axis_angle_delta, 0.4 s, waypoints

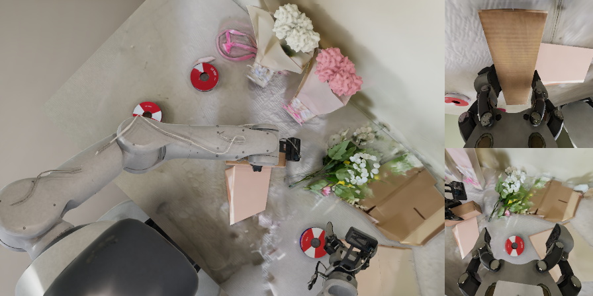R 453 -330 203, 78 24 -58, 28 -96 -2, 121. L 457 -4 43, 0 0 -100, -77 -64 0, 63. Camera 276 -26 1368, 10 9 -99, 67 -74 0

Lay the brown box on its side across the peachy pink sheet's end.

left position: -0.1 0.3 -0.2; rotation: 0.13 -0.61 0.78 0.5; gripper: 5.7
